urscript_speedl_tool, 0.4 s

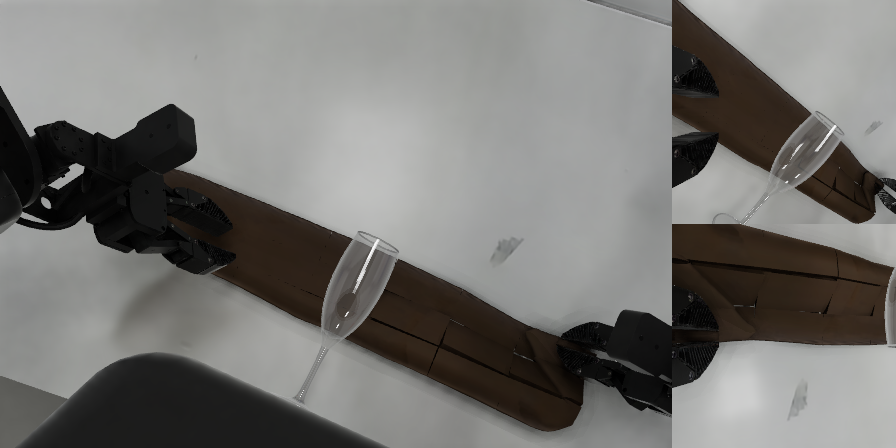R 276 941 25, -46 86 21, 42 0 91, 10. L -132 891 141, 58 80 -18, 17 -33 -93, 32. Camera 966, 0 98 18, 100 0 0

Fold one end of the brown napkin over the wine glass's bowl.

speedl(in_tool([0.000, 0.000, 0.000, 0.00, 0.00, 0.00]), a=5) # right
rq_move(255) # right
speedl(in_tool([-0.014, -0.107, -0.044, -0.01, -0.14, 0.70]), a=5) # left
rq_move(177) # left
